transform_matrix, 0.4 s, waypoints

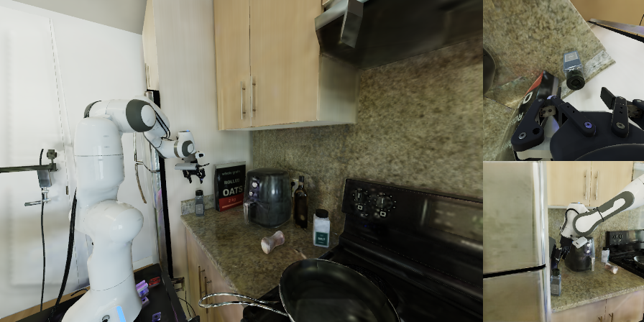R 465 418 240, 23 18 -96, -64 77 0, 75. Camera 27 -647 530, 61 78 -14, 79 -61 -2
matrix: -0.736 -0.637 0.229 0.465 -0.610 0.771 0.183 0.418 -0.293 -0.005 -0.956 0.240; gripper: 0.075

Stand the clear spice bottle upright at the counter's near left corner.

matrix: -0.734 -0.639 0.230 0.466 -0.611 0.770 0.187 0.419 -0.297 -0.003 -0.955 0.239
